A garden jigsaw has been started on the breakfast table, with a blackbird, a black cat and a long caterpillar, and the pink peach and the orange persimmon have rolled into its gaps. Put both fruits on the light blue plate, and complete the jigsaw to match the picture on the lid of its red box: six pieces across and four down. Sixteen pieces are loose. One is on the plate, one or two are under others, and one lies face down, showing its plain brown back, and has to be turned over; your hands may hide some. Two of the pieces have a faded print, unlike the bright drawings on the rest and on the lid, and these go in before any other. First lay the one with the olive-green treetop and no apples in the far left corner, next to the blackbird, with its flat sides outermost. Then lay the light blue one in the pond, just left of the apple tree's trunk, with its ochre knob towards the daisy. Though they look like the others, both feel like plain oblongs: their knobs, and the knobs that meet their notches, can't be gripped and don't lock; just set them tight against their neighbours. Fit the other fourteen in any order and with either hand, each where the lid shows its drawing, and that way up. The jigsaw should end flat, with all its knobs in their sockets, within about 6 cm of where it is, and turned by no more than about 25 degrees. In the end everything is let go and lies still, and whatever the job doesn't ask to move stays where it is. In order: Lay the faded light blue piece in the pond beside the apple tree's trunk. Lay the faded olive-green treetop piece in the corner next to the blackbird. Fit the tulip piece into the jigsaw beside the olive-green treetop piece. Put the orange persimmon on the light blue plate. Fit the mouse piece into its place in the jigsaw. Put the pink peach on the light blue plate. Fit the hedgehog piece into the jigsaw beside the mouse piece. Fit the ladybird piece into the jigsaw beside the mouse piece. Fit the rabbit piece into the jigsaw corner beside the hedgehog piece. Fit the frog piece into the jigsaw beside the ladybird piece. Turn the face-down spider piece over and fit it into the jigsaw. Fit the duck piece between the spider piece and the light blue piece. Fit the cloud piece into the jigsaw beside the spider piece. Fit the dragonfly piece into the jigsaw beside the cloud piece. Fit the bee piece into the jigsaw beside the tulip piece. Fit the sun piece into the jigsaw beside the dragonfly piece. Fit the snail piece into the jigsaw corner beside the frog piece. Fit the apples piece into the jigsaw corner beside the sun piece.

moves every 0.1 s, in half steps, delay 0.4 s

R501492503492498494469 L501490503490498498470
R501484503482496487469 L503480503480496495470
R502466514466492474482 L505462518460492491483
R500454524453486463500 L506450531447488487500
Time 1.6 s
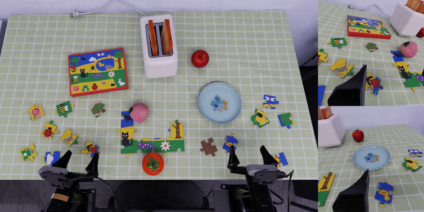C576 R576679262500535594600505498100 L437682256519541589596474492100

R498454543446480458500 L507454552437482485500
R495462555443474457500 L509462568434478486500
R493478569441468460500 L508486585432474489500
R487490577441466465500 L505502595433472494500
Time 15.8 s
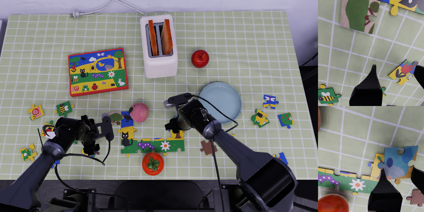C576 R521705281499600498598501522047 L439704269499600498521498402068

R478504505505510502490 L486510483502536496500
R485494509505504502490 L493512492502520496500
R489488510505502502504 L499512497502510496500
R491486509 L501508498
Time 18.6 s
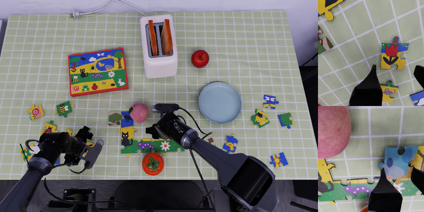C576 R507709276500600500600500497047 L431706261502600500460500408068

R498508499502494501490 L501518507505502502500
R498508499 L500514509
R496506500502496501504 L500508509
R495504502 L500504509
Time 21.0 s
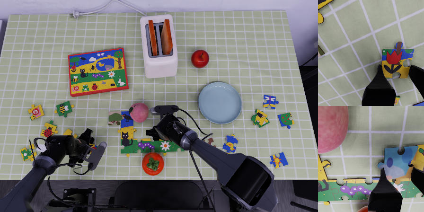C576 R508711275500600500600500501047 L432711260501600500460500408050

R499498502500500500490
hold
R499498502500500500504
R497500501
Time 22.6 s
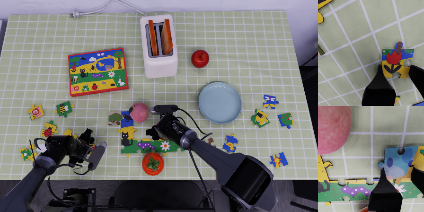C576 R507711275500600500600500501047 L432711260500600500460500408050

R501500498500500500490
hold
R502502496500500500504
R503502497
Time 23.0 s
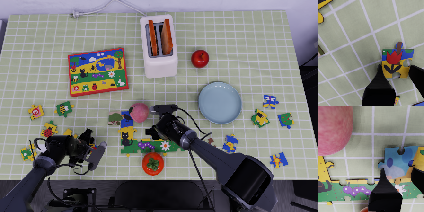C576 R507711276499600501600501501047 L432711260500600500460500408050

R503502497500500500490
R504500495
R503500497500500500504
R503500497
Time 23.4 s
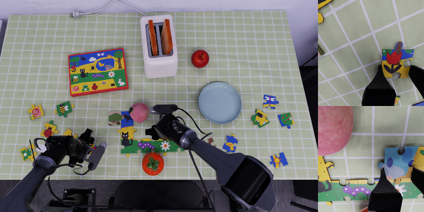C576 R507711275499600500600501501047 L432711260500600500460500408050

R503498499500500500490
hold
R500498500500500500504
R500498500500500500514
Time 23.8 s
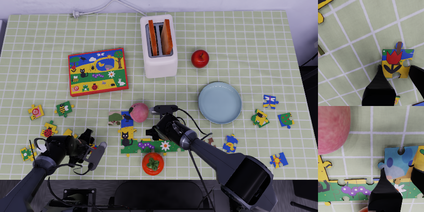C576 R507711275500600500600500502047 L432711260500600500460500408050

R500498500500500500509
hold
hold
hold
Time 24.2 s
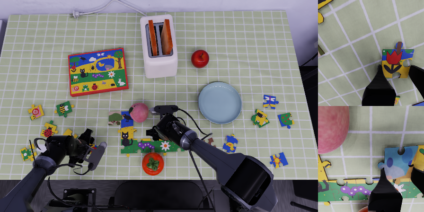C576 R507712275500600500600500502049 L432711260500600500460500408050

hold
R495482498500498500540
R489464495500494500540
R466462482500482500530 L504484502500496500500
R446468469500470500511 L505466502500492500500
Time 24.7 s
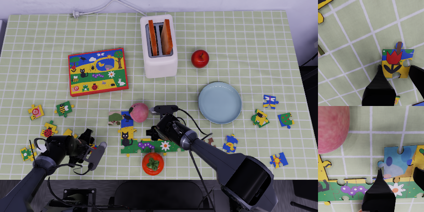C576 R507711275500600500600500502057 L432711260500600500460500408050

R431468438500452500500 L514454508500472500500
R425468413499442497500 L522448519501454498500
R454458389500436496500 L535460529501428498500
R484448376499436497500 L544474533503410499500
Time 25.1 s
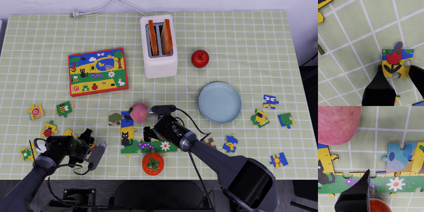C576 R504707273499600500600501507098 L432711260500600500461500408050

R516448391499446497500 L548486535503396499500
R535456408499456497500 L550492536501390498500
R536472440498470495500 L549492538502388496500
R529482460500480496500 L551492538502386496500
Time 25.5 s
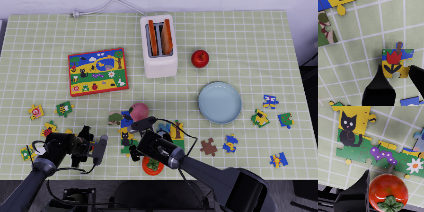C576 R494701258499600501593501537099 L436705261500600500486500401050

R518492480499490497500 L551492538503386497500
R510498492 L553492539503386499500
R506500496 L553492539503384499500
R503500497 L553492539501384498500
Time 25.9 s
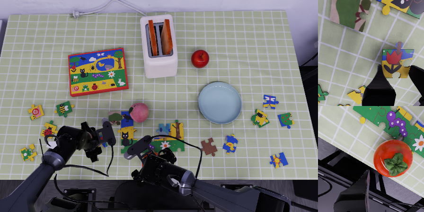C576 R497694244499600500581501558099 L443705266500600499544500410050

R503502497 L546492534502398496500
R503502497 L540492529501412498500
R503502497 L529506522501438498500
L522518519501456498500
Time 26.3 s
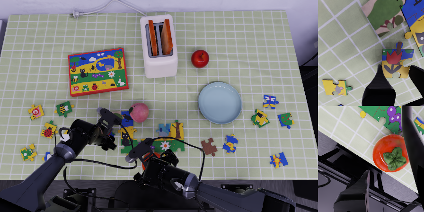C576 R498693242499600500580500560099 L450705271500600500589500454050

L515520516503476499500
L513514515503488497500
L511506514505494498500
L508502510
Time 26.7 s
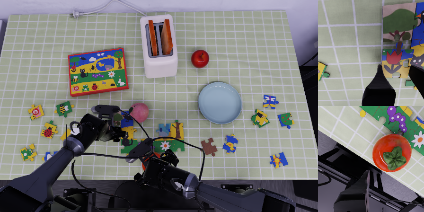C576 R499693242500600500580500561099 L455706273500600499600500498050

L506500507
L506498507
L506498507
L506498507
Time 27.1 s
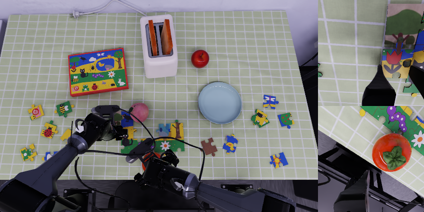C576 R499693242500600500580500561099 L456709274500600499600501505050

L506498507
L504498506
L504496506
L502496505
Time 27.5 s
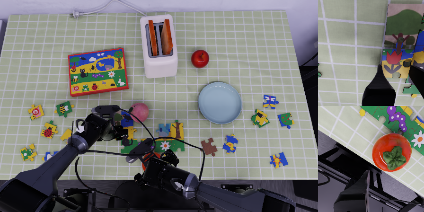C576 R499693242500600500579500561099 L456709274499600499600501505050

L503498503
hold
hold
hold
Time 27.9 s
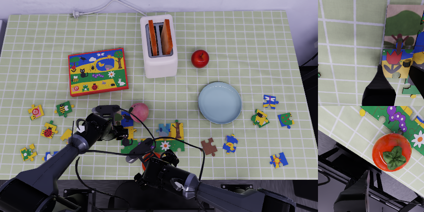C576 R499693242500600500579500561099 L457709275500600500600500506050

R491506509 L500502500
R484510517 L502504501
R479526523 L502506501
R476536524 L502508501
R479546521 L502506501500502500500
R482552516 L500504500
R485548513 L500504500
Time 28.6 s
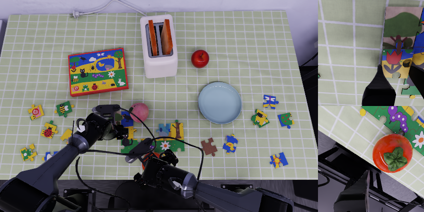C576 R498694243501600500579499561099 L457709275500600500600500506050

R491544509
R493530510
R494522508
R494512508
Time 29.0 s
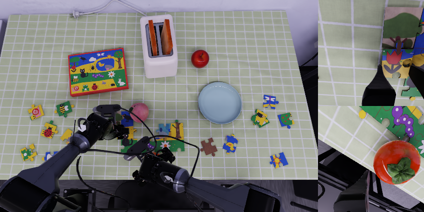C576 R497701244502600499579499562099 L457710275500600500600500506050

R494508508
R494506508
R494506508
R494506508
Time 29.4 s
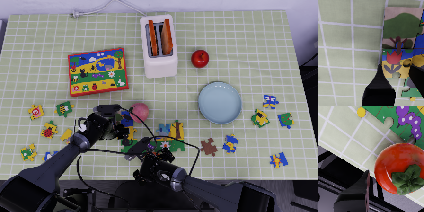C576 R497706244502600499579499562099 L457710276500600500600500506050

R497504507
R498502505
hold
hold
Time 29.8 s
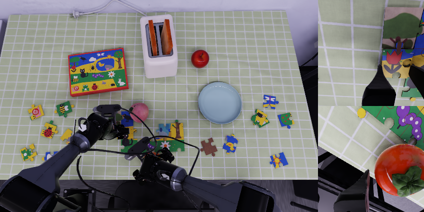C576 R496706244502600500579499562099 L457710276500600500600500505050

hold
hold
R500500500500500500475
R500500500500500500475
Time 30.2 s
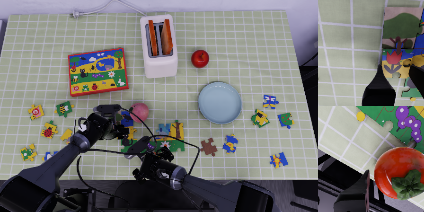C576 R496706245501600500579499561099 L457710276500600500600500505050

R500500500500500500485 L501502498
R500500500500500500492
R500500500500500500492
R500500500500500500492
hold
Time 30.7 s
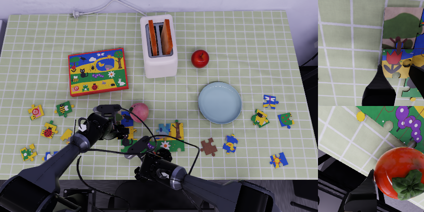C576 R496706245501600500579499561082 L457710276500600500600500505050

hold
hold
hold
L499500497
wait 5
L500498500500500500514
L500498500500500500509
hold
hold
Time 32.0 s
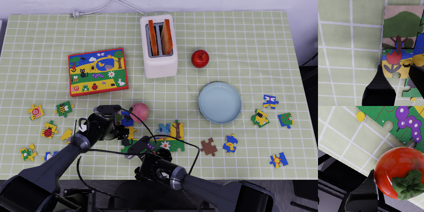C576 R496706245501600500579499561081 L457710275500600500600500505050

hold
hold
hold
hold
